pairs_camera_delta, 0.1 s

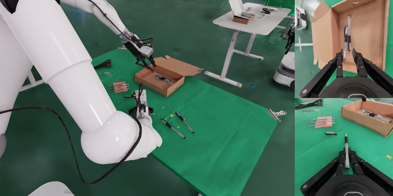R -37 40 981, -8 -23 97, 100 -6 7, 8. L 34 -182 1133, 58 54 62, -57 80 -16, 28. Camera 663, 0 -77 -63

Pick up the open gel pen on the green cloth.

R: position x=+0 y=-2 z=-1 rotation rx=+0.1 ry=-0.2 rz=-0.3 grip=-8 | L: position x=-39 y=-33 z=-41 rotation rx=-4.0 ry=+0.0 rz=+6.4 grip=+1
